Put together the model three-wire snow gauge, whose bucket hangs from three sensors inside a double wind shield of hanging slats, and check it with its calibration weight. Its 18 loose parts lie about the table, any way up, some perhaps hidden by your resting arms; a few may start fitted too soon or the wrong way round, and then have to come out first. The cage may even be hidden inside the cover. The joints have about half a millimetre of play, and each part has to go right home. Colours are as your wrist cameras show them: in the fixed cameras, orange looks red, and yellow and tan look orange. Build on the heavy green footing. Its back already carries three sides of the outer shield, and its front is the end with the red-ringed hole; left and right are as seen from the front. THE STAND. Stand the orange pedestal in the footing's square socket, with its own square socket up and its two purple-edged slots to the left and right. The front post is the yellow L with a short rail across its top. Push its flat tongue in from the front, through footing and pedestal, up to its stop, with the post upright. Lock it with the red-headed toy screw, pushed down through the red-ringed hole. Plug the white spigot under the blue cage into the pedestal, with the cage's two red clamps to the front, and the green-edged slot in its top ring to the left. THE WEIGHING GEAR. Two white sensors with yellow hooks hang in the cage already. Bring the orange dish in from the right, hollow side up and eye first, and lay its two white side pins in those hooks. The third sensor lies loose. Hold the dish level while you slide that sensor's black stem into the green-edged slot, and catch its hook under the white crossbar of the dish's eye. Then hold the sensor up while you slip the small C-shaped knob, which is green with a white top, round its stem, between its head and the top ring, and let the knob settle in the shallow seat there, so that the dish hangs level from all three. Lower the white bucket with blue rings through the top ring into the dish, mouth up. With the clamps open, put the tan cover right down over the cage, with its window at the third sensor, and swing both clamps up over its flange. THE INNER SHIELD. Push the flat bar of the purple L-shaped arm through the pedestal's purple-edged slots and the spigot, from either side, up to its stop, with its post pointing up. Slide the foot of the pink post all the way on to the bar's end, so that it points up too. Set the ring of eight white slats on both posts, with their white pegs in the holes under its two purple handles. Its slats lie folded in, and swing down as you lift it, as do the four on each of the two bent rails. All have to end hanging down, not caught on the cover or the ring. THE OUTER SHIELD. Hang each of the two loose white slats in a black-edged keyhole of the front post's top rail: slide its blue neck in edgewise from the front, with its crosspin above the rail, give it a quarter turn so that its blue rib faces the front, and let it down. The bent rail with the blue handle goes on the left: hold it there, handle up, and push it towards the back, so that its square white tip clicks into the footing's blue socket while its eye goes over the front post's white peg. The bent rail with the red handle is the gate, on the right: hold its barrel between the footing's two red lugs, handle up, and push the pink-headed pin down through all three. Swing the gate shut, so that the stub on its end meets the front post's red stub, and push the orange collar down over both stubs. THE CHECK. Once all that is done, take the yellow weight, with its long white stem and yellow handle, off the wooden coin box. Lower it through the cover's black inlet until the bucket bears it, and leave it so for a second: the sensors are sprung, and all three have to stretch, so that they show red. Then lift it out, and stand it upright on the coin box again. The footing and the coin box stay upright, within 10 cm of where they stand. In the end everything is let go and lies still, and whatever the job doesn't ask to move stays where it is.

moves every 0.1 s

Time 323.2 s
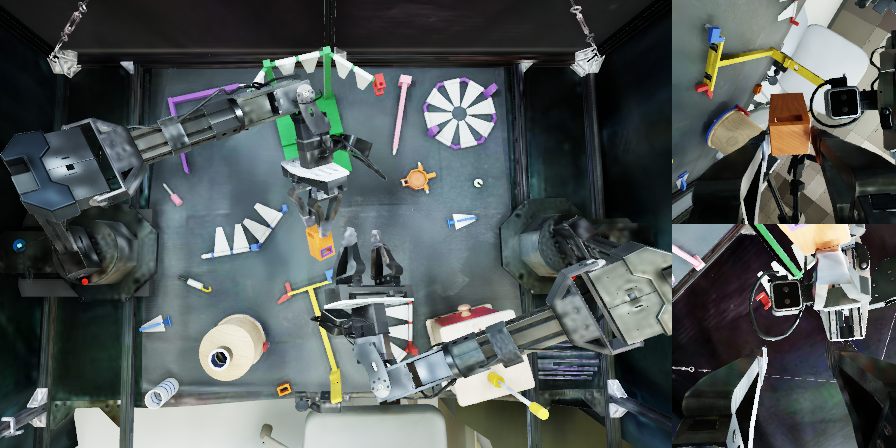C584 R509655264483522596421438501045 L494669265517549414554422467032

R493487485507496502500 L499486495490497499490
R494488488505497502500 L499489496493498499490
R495487487505497502500 L499489498493498499490
R495487486506497503500 L499487497492498499490
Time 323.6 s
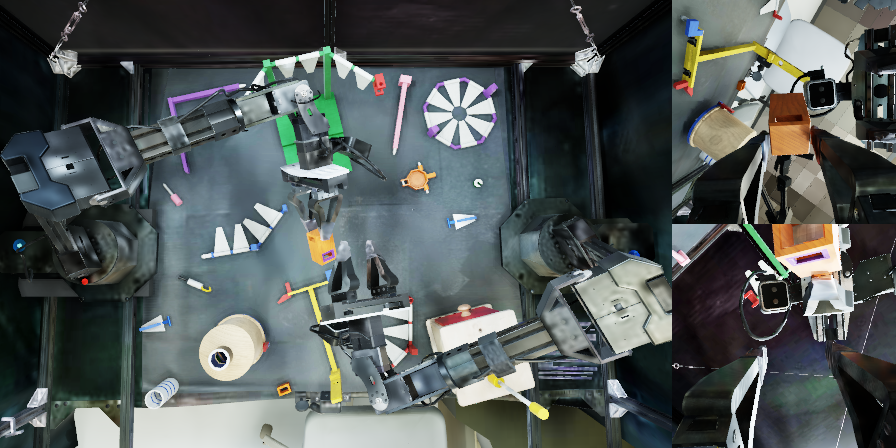C584 R507655260480515597420440493045 L494666263519541411554420474032

R495488484506496503500 L499487497491497500490
R495488483506496502500 L500487498491497500490
R495487483506496502500 L500487498492497499490
R495487485506496503500 L500488498492498499490
